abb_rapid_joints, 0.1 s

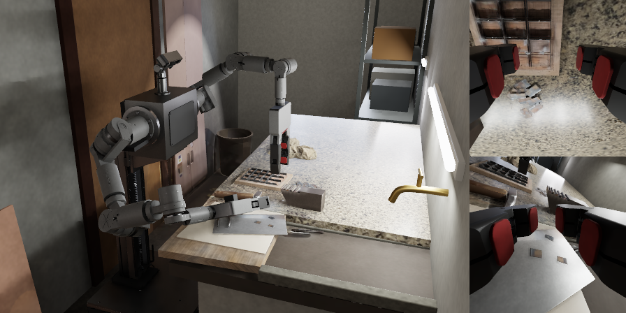R joints 136 -55 80 68 105 -84 90, 522 -250 71, 31 92 -26, 90 -19 40, 39. L joints 150 -101 -99 -29 2 -88 -10, 487 182 57, 3 0 -100, 12 99 1, 106. Camera 936 -1679 798, -32 88 -34, 94 34 0
T_ROB_R: MoveAbsJ [136.2,-55.3,80.1,68.1,104.8,-83.9,90.4], vmax, fine, tool0;
T_ROB_R: g_MoveTo 38.5;
T_ROB_L: MoveAbsJ [150.3,-101.3,-98.8,-28.9,2.4,-88.2,-10.3], vmax, fine, tool0;
T_ROB_L: g_MoveTo 106.0;

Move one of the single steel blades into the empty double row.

T_ROB_R: MoveAbsJ [137.2,-54.7,80.1,73.1,105.6,-83.5,93.5], vmax, fine, tool0;
T_ROB_R: g_MoveTo 81.7;
T_ROB_L: MoveAbsJ [150.3,-100.9,-98.8,-28.8,2.4,-88.0,-10.2], vmax, fine, tool0;
T_ROB_L: g_MoveTo 105.7;
